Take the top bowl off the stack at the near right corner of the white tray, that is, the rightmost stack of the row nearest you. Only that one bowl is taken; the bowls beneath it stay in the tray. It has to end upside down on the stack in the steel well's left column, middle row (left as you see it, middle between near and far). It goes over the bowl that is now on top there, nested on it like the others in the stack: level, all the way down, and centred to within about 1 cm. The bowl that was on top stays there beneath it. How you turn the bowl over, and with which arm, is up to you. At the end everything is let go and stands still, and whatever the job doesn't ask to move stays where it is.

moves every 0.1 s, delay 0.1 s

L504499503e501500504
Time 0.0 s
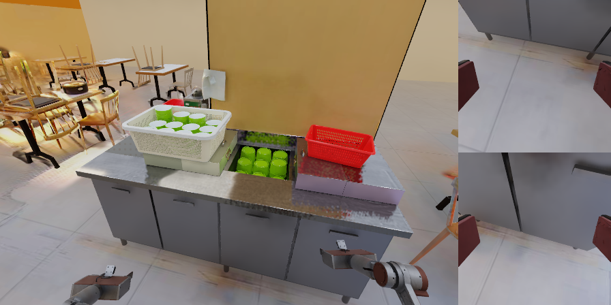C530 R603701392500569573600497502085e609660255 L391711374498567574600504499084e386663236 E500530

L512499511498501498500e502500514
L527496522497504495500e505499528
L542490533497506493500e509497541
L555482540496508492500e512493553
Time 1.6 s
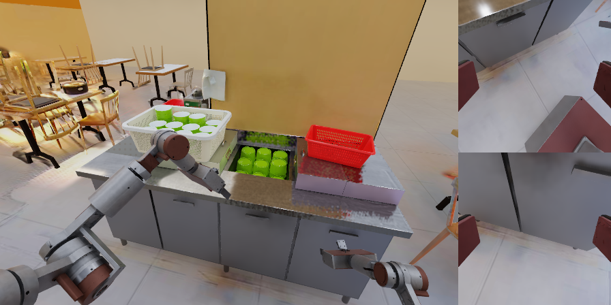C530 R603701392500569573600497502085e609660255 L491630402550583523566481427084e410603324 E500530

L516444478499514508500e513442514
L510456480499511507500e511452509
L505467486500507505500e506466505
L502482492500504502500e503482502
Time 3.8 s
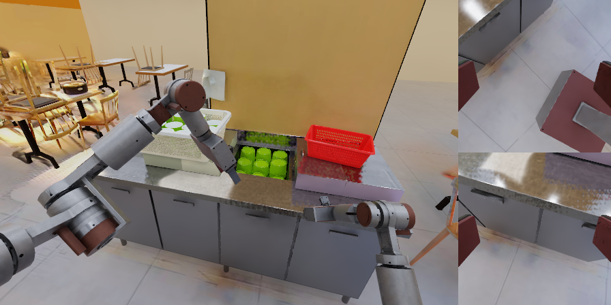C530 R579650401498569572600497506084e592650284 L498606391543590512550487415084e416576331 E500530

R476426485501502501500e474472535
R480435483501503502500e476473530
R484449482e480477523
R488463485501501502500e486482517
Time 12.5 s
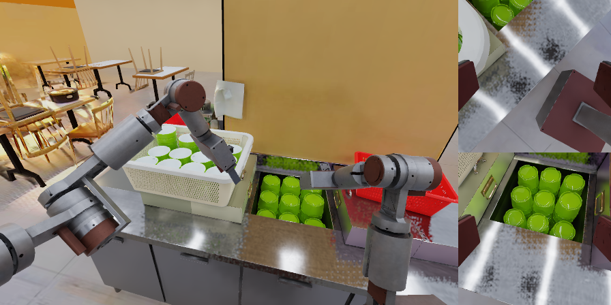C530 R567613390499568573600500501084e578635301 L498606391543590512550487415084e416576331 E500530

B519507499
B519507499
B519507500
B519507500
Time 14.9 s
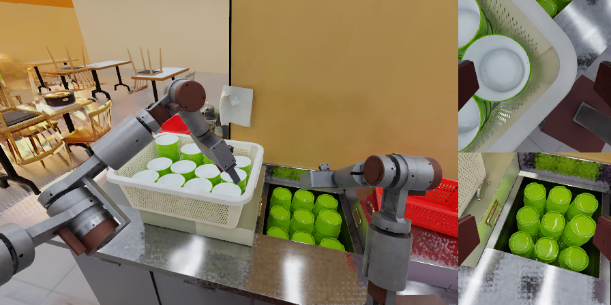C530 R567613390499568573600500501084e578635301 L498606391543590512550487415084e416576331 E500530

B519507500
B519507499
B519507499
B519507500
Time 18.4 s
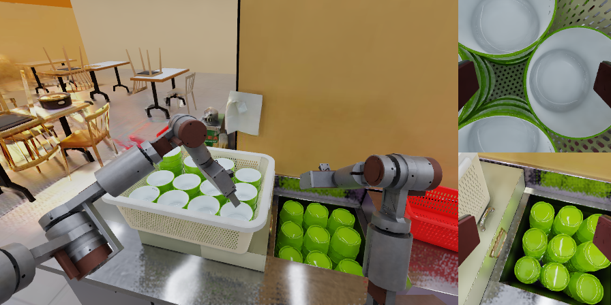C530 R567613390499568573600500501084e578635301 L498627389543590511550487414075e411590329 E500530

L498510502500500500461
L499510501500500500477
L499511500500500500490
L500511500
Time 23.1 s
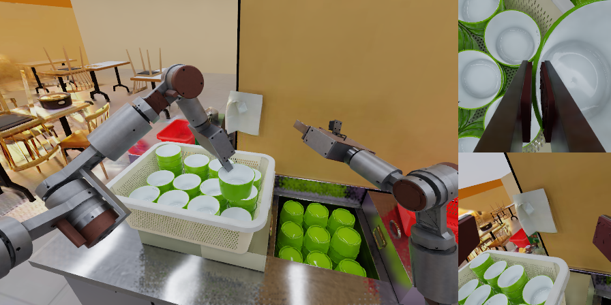C530 R553562395465495594585539534085e613637300 L497598390542590511550487414005e417571331 E500530

R481470468508484516500e533497491
R485476469506485514500e529497491
R489483473504488511500e523497492
R492488479503491508500e518497494
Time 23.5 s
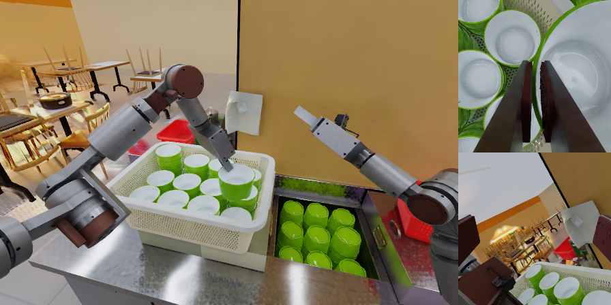C530 R545550381449474582564552557085e626636296 L497598390542590511550487414005e417571331 E500530

R496493489501495504500e510498497
R499498496e503499499
hold
hold
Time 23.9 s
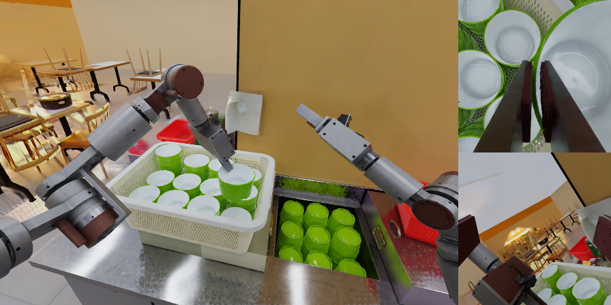C530 R544548377445470578557555561085e630635295 L497598390542590511550487414005e417571331 E500530

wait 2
L502500499499500499496e500501500
L506501496496497496496e500502500
L512501492491494492496e499505500
L517500489487491489496e499507499
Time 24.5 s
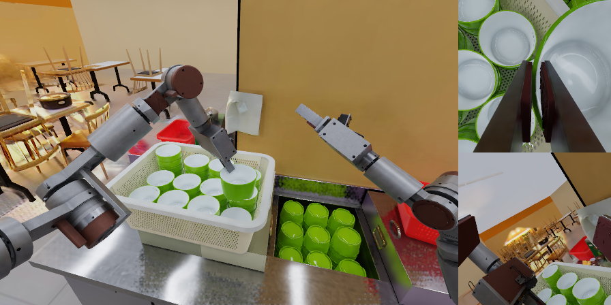C530 R544548377445470578557555561085e630635295 L499598388546589509552481417005e417572331 E500530

L522498486483488487496e499509499
L525496484479487485496e499510499
L526492483475486484496e499511499
L526487484472485484496e499512498
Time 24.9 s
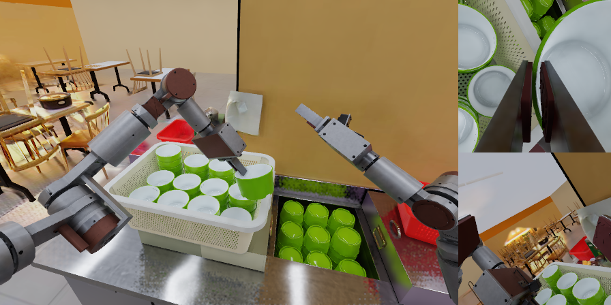C530 R544548377445470578557555561085e630635295 L510597382563578495559449438005e416576330 E500530

L525482485470485483496e498514498
L523478487468485483496e497516498
L520475490467486484496e498515497
L516472493466488485496e498514497
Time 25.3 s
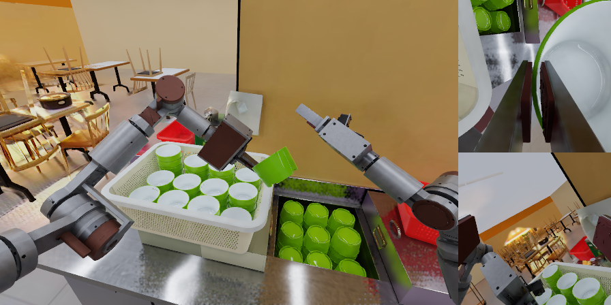C530 R544548377445470578557555561085e630635295 L520588376582553481551415484005e416582330 E500530

L512470496466490486496e499513497
L508471500469492487496e499512497
L505473502471493489496e498512497
L502477504474495491496e498510498
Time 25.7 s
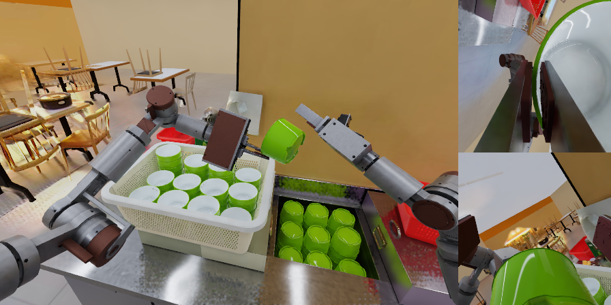C530 R544548377445470578557555561085e630635295 L525576375594524475532412536005e415587329 E500530

L500481504479496492496e498509498
L499485504485497494496e498508498
L498492503492499496496e500503499
L499497501497500498496e500501500
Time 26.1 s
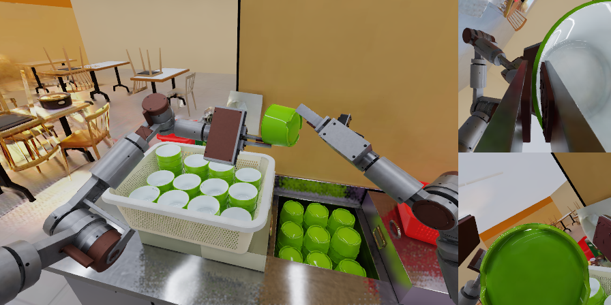C530 R544548377445470578557555561085e630635295 L525568376597507476520423560005e415591328 E500530

hold
hold
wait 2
R497500501
R495500502501500499500
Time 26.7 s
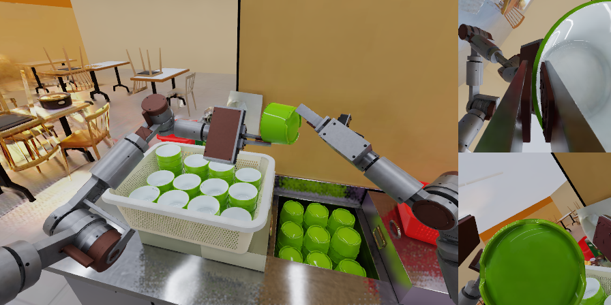C530 R544548377445470578557555561085e630635295 L525567376597505476520424562005e414591328 E500530

R495500503
R495499502502500499500
R495499502
R496500502
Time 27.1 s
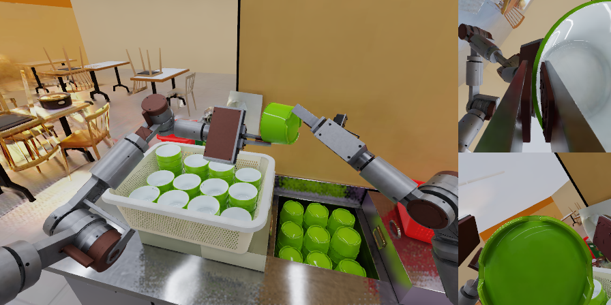C530 R541548377444470577557553562085e629635295 L525567376597505476520424562005e414591328 E500530

R497500501501499499500
R497500501
R498500502e490505500
R498500502e487506500
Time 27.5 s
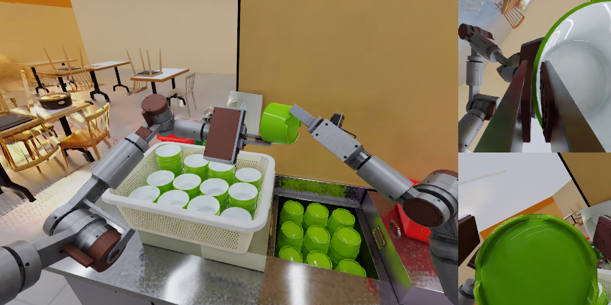C530 R540548378443469576558551564085e629635296 L525567376597505476520424562005e414591328 E500530

R497501502
R497501502
R498501501
R498500501
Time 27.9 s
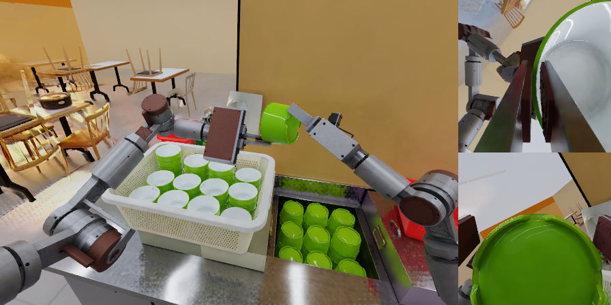C530 R539548379443469576557552564085e626636296 L525567376597505476520424562005e414591328 E500530

R498500501
R498500501
R498500502
R498500502e492503500
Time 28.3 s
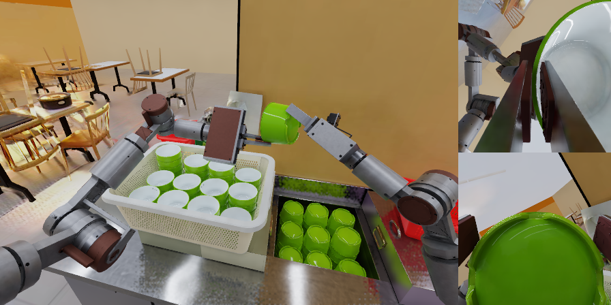C530 R539548379443469576558552563085e625637296 L525567376597505476519424562005e414591328 E500530

R498500501e491504500
R497501501
R498501501
R500500500500500500482
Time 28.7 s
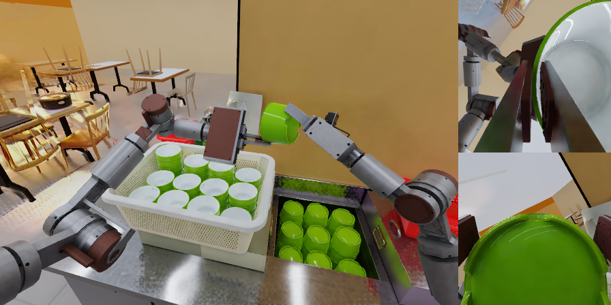C530 R538548380444469577558551563085e623637296 L525567376597505476519424562005e414591328 E500530

R500500500500500500482
R499500500500500500483
R499500500500500500483
R500500500500500500483
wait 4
L500500500500500500514
L500501500500500500513
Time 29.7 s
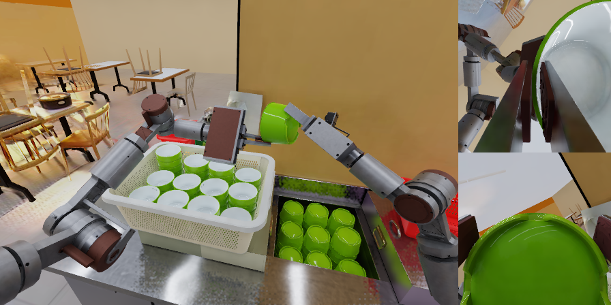C530 R538548380444469577558551563084e622637296 L525567377597505476519424562008e414591328 E500530

L500500500500500500505
hold
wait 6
L490504506e495497501
L472511517e488493503
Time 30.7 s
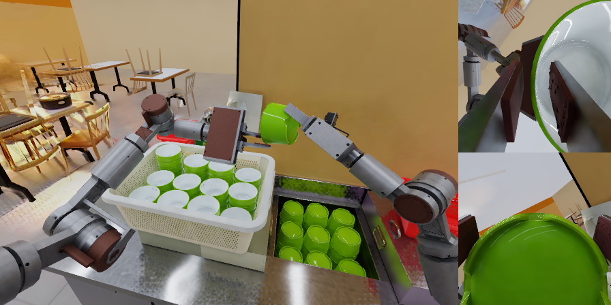C530 R538548380444469577558551563084e622637296 L524568377597505476519424562017e414591328 E500530

L469510518e486492504
L485504509e493496502
L496501502
hold
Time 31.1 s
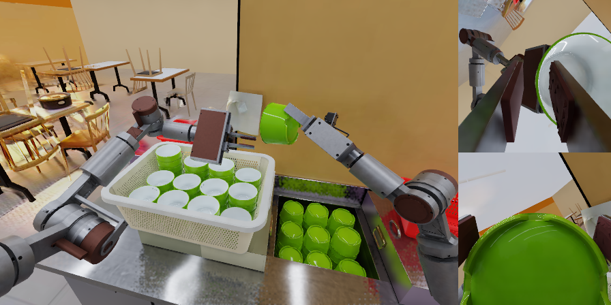C530 R538548380444469577558551563084e622637296 L515571383597505476519424562017e410589329 E500530

hold
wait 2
R504502507499502500490e496501501
R515506526498507497490e490500503
R529514550495514494490e483499507
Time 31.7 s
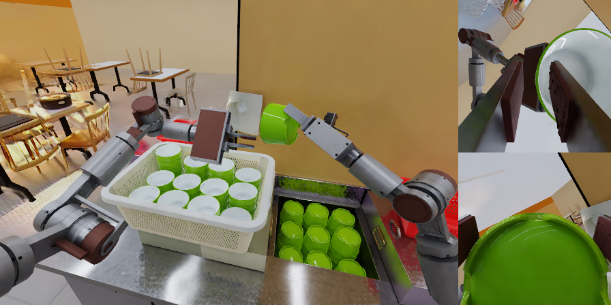C530 R539549383445470578560551561084e621638297 L515571382597505476519424562017e410589329 E500530

R542526569492519492490e475498510
R552542579488522488490e469497511
R557561580482522486490e464495512
R555582574476520484490e461494512
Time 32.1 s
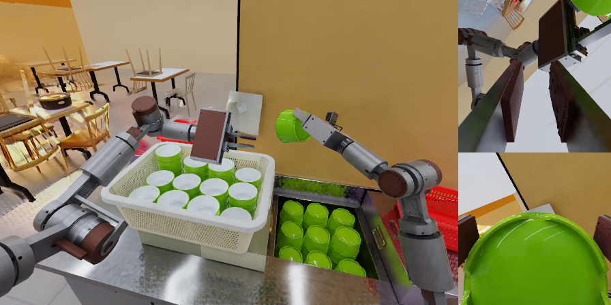C530 R559564414468491594582547533084e610637301 L515571382597505476519424562017e410589329 E500530

R547602561471516483490e457492512
R533617542467510483490e456491510
R516625520464504483490e457489508
R499623499464498484490e461489506
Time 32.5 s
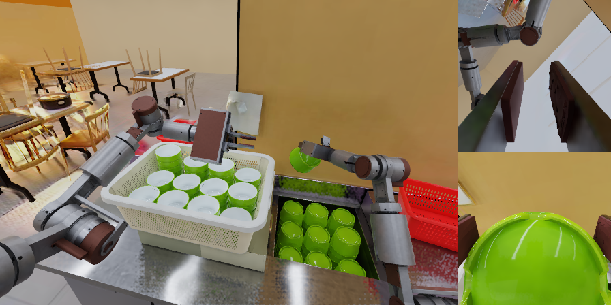C530 R577611437492540591596527497084e593633305 L515571382597505476519424562017e410589329 E500530

R484613483466493486490e463489504
R476598471469491488490e467489502
R474577467474490491490e473491501
R478553471481491494490e481493501
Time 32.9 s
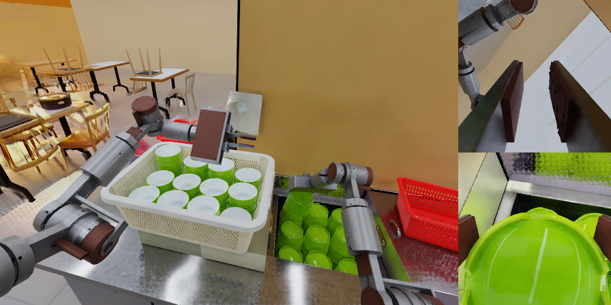C530 R572657429497579561600504499084e578629307 L515571382597505476519424562017e410589329 E500530

R486528482489495497490e489496500
R494509493496498499490e496498500
R499501499
hold
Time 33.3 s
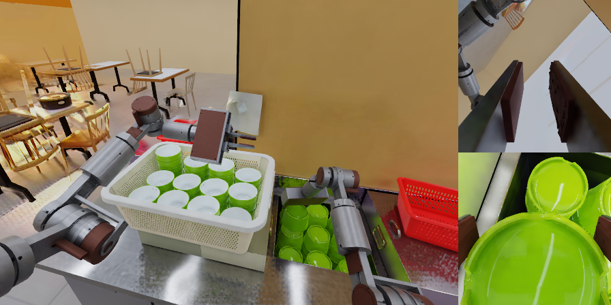C530 R567668422497587549600500506084e574627307 L515571382597505476519424562017e410589329 E500530

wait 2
R500505501
R499512501
R499514501
R499515501
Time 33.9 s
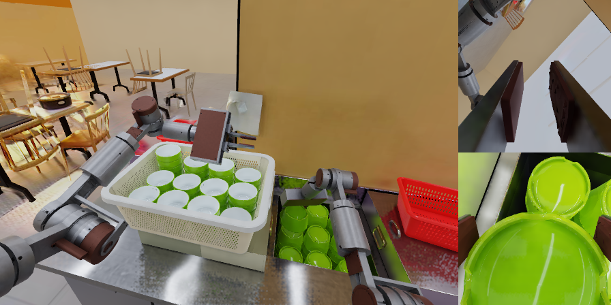C530 R567670423497587550600500506084e574628307 L515571382597505476519424562017e410589329 E500530

R499514501
R500514501
R500509501e508504499
R500508500e508504499
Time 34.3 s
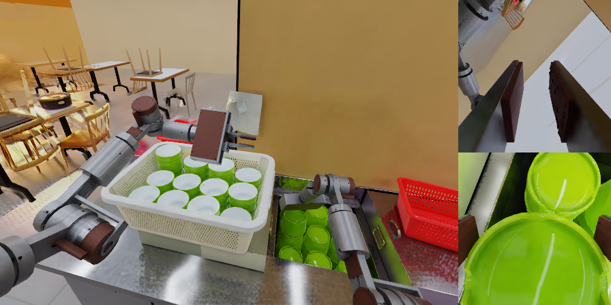C530 R566676423497587550600500506084e574629306 L515571382597505476519424562017e410589329 E500530

R500510500
R501510500
R500506500
R500506500
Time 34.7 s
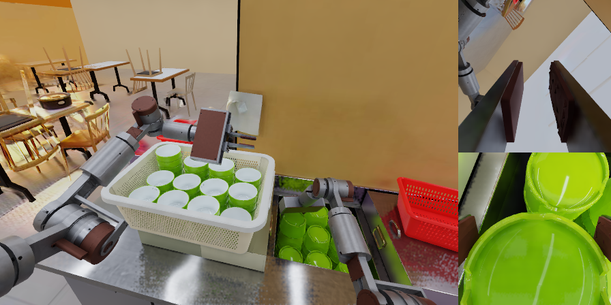C530 R566679423497587550600500506084e576630306 L515571382597505476519424562017e410589329 E500530

R500507500
R500507500
R500507500
R500506500
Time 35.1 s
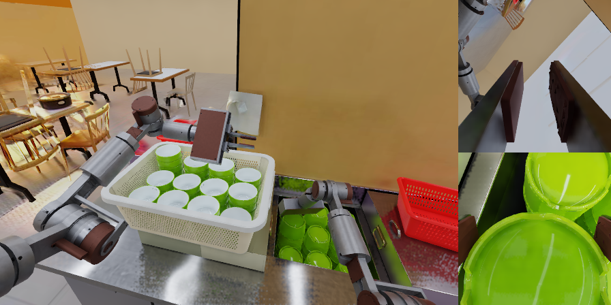C530 R566682423497587550600500506084e576630305 L515571382597505476519424562017e410589329 E500530

R501505500
R501505500e506503499
R500505500e506503499
R501504500
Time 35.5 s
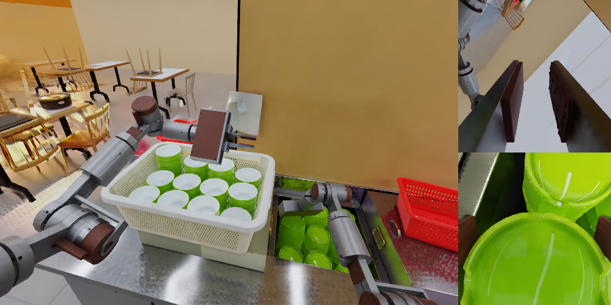C530 R566684423497587550600500506084e578631305 L515571382597505476519424562017e410589329 E500530

R500503500
R500503500
R500503500
R500503500
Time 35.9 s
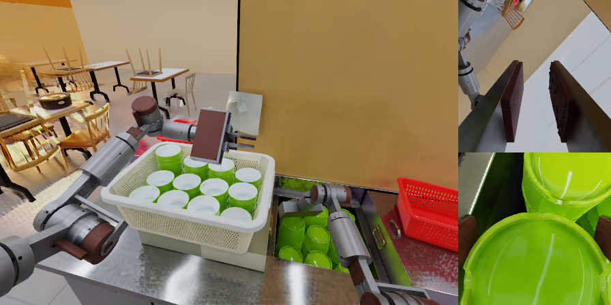C530 R566685423497587550600500506084e578631305 L515571382597505476519424562017e410589329 E500530

R500503500
R500503500
R500503500
R500502500
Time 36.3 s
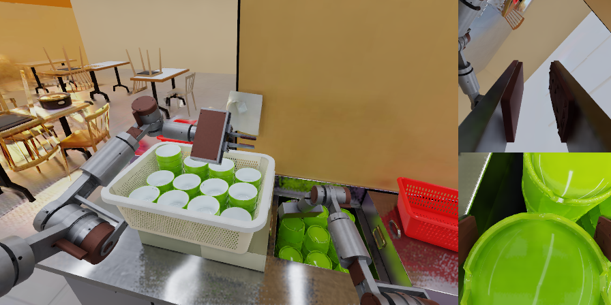C530 R566687423497587550600500506084e578631305 L515571382597505476519424562017e410589329 E500530

R501502500
R500503500
R500503499
R500502499
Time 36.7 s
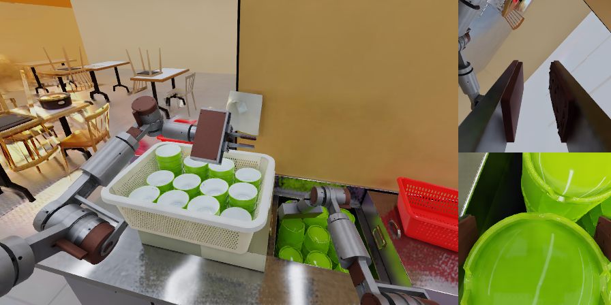C530 R566688423497587550600500506084e578631305 L515571382597505476519424562017e410589329 E500530

R500503500
hold
hold
hold
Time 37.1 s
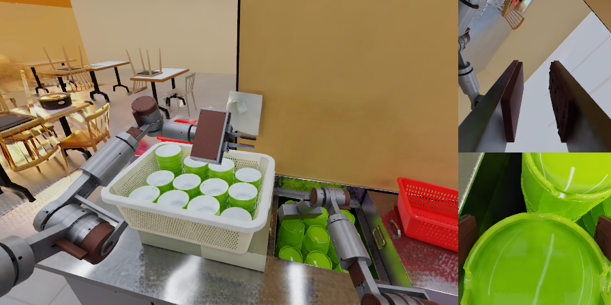C530 R566688423497587550600500506084e578632305 L515571382597505476519424562017e410589329 E500530

hold
hold
R500500500500500500514
hold
hold
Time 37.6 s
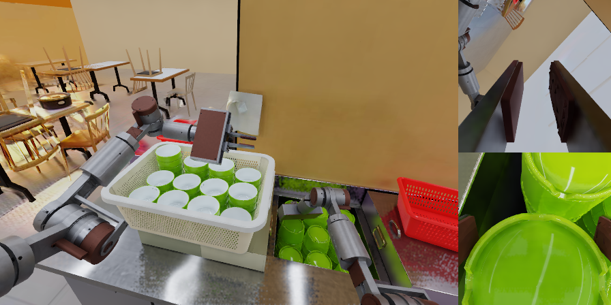C530 R566688423497587550600500506086e578632305 L515571382597505476519424562017e410589329 E500530

hold
hold
hold
R500494501
R500488502
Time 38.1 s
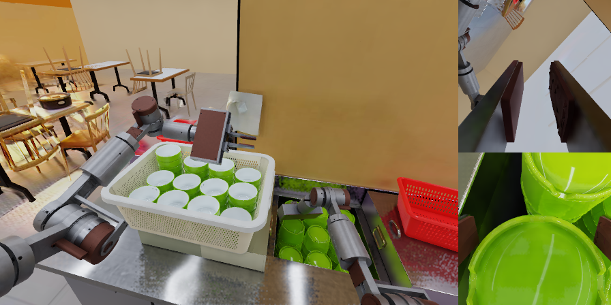C530 R566688423497587550600500506086e578631305 L515571382597505476519424562017e410589329 E500530

R500486503
R500489503
R500489501
R499487499
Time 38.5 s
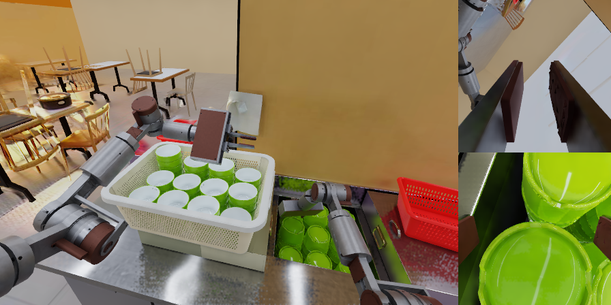C530 R567684424497587549600500506086e578630306 L515571382597505476519424562017e410589329 E500530

R499486499
R500485499
R500485499
R499486499
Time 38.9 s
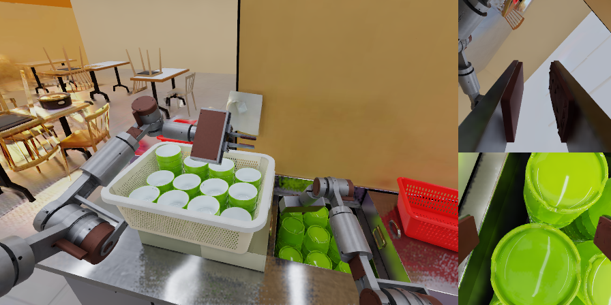C530 R567678423497587549600500506086e578630306 L515571382597505476519424562017e410589329 E500530

R500486499
R500486499
R500490500
R500497500
